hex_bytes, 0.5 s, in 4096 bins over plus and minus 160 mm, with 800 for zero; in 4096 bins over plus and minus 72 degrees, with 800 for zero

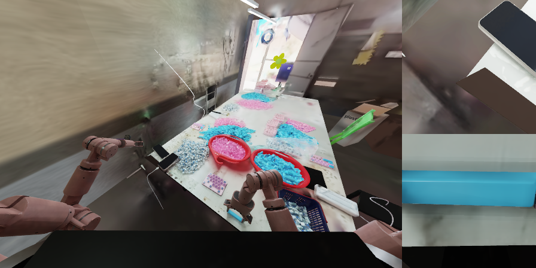R 176 693 210, 0 100 0, 80 1 -60, 73. L -441 524 573, -2 69 73, 100 0 2, 81. Base. Camera 704, 0 61 80, 100 0 0

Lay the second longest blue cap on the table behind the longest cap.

8008008137FA7FF80500080080080080080080000D800800800
